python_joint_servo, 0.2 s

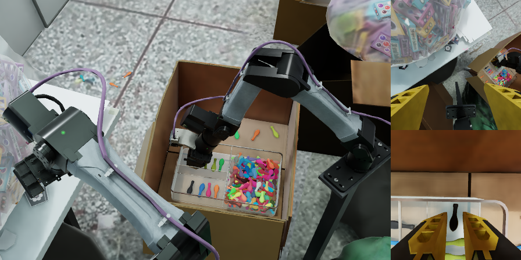R joints 35 141 68 8 -3 -7, 368 -43 -151, 32 29 -90, 68 -74 1, 22. L joints 12 78 98 -83 7 10, 277 349 303, 46 -2 -89, 0 -100 2, 93. Camera -279 463 1094, 47 -38 -80, -63 -78 0
right.servo_j([0.608, 2.460, 1.183, 0.148, -0.053, -0.120])
right.gripper.move(0.022)
left.servo_j([0.213, 1.355, 1.707, -1.454, 0.119, 0.181])
left.gripper.move(0.093)

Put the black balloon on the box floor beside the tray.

right.servo_j([0.612, 2.479, 1.174, 0.132, -0.046, -0.118])
right.gripper.move(0.019)
